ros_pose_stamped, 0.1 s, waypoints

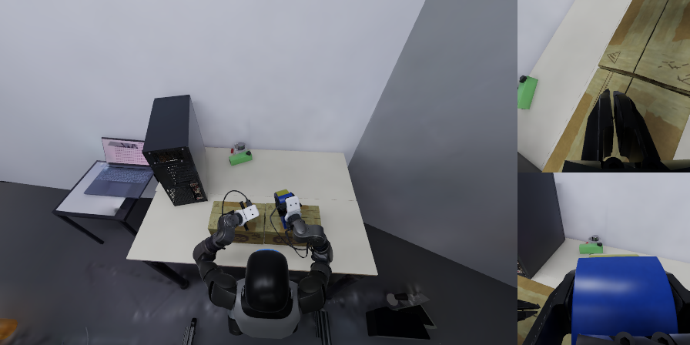R 358 -61 312, 94 32 -12, 33 -94 5, 58. L 335 63 216, 61 -56 -56, -79 -44 -42, 4. Camera -127 14 1055, 64 4 -77, 5 -100 -1
right_pose: {position: {x: 0.3584, y: -0.0608, z: 0.3119}, orientation: {x: -0.734, y: -0.139, z: -0.658, w: 0.093}}
right_gripper: {position: 0.0583}
left_pose: {position: {x: 0.3354, y: 0.0628, z: 0.2156}, orientation: {x: 0.710, y: -0.526, z: 0.466, w: 0.049}}
left_gripper: {position: 0.0035}

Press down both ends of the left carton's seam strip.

right_pose: {position: {x: 0.3588, y: -0.0605, z: 0.3061}, orientation: {x: -0.740, y: -0.147, z: -0.650, w: 0.094}}
right_gripper: {position: 0.0298}
left_pose: {position: {x: 0.3405, y: 0.0566, z: 0.1996}, orientation: {x: 0.802, y: -0.416, z: 0.408, w: 0.136}}
left_gripper: {position: 0.0030}
